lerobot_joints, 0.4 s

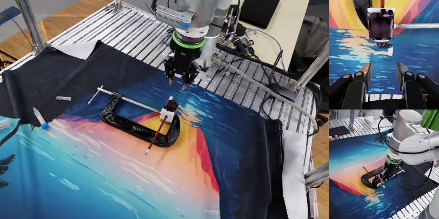R joints -28 7 49 139 8 43 9, 334 41 143, -1 0 -100, 12 -99 -1, 33. Camera 851 203 695, -57 -21 -79, -49 86 12
{"j1.pos": -27.7, "j2.pos": 7.4, "j3.pos": 48.9, "j4.pos": 138.8, "j5.pos": 8.4, "j6.pos": 43.4, "j7.pos": 8.8, "grip.pos": 37}

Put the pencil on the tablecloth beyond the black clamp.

{"j1.pos": -13.7, "j2.pos": -11.9, "j3.pos": 33.8, "j4.pos": 125.4, "j5.pos": -4.8, "j6.pos": 42.9, "j7.pos": 17.6, "grip.pos": 36}
